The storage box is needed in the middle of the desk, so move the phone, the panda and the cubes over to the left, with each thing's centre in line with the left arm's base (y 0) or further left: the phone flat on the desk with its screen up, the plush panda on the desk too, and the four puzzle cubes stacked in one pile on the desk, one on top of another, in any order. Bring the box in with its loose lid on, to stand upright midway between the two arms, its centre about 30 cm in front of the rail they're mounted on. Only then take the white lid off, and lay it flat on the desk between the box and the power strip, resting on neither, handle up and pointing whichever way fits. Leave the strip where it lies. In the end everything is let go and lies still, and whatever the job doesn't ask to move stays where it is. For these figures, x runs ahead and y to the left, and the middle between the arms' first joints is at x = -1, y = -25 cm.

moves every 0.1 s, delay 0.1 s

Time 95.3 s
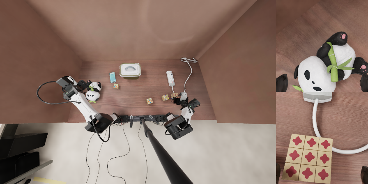C573 R610704300501572569600494505086 L377656310455577544569499573082

R492501501495508508500
R498500501497506505500
R501498502499504502500
R501497502
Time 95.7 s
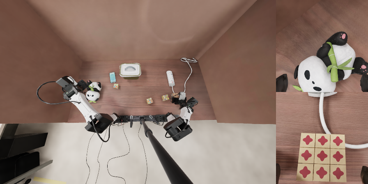C573 R607706299500576565600501499086 L377656310455577544569499573082

R500497502
R500497503
R500497502
R500497502
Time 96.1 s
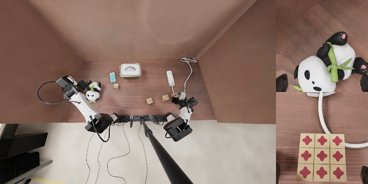C573 R607706299501576565600502497086 L377656310455577544569499573082

R501497502
R502497502
R502497502
R502497502
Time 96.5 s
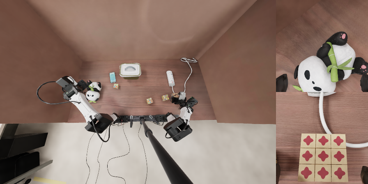C573 R607706299500576565600502497086 L377656310455577544569499573082

R502497502
R502497501
R501499501
hold
hold
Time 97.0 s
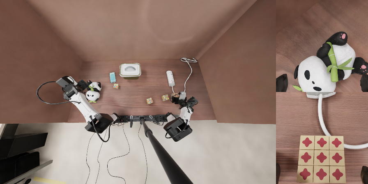C573 R607705300501576565600502497086 L377656310455577544569499573082

hold
R498509501499500501493
R497518502499500502493
R496524503498500503500
R492529499497500504500
R491530498496501505500
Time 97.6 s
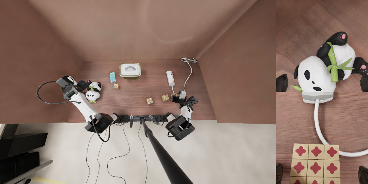C573 R609707303502574567600499498080 L377656310455577544569499573082

R491529498497501504500
R492528499497501504500
R492527498497501504500
R494519497497501504500
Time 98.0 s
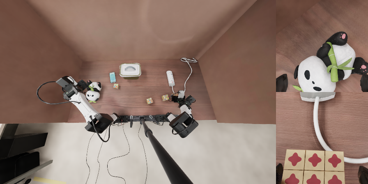C573 R609712306502573568600499499080 L377656310455577544569499573082

R495512495497501503500
R495508495498501502500
R495508495
R495508495
R495508495
R495508495
R495508494
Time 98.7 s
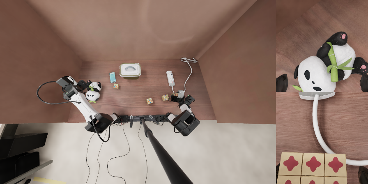C573 R609713307502574568600499498080 L377656310455577544569499573082

R494508494498500502500
R495507495
R497504497
R499503498
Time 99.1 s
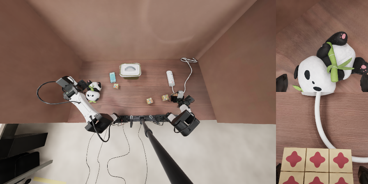C573 R608715306501574567600501498080 L377656310455577544569499573082

hold
hold
hold
hold
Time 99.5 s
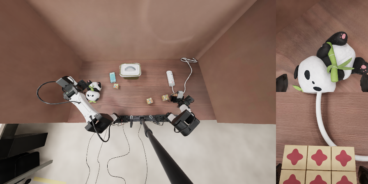C573 R608715305500575566600501498080 L377656310455577544569499573082

hold
R500500500500500500460
R500499500500500500460
R500499500500500500479
R500499500500500500481
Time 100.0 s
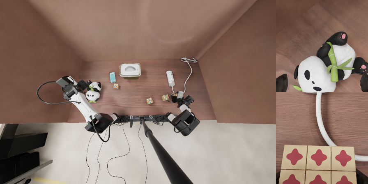C573 R608715305500575566600501498058 L377656310455577544569499573082

R500499500500500500481
R500499500500500500481
R503483503501500499490
R505467505502500498490
R505452510504498496490
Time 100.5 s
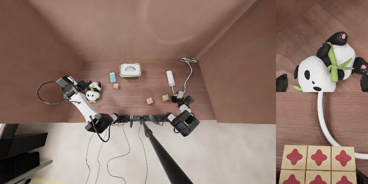C573 R606715304498576565600504498058 L377656310455577544569499573082

R508440517507496494490
R498438522507493494490
R486441524506491495490
R468450530505489496490
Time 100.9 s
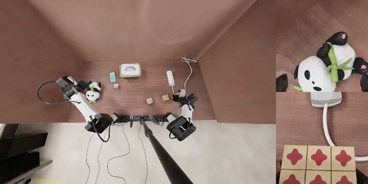C573 R604702306496577564600504502058 L377656310455577544569499573081

R457456533505489497490
R445468535503490498490
R440477536503493499490
R437484534502495500490
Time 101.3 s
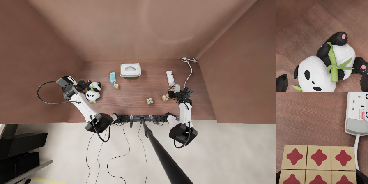C573 R586693315484576563598502522058 L377656310455577544569499573081

R437489533502498500490
R436491528502499500490
R434490525503499500490
R433488520503499500490
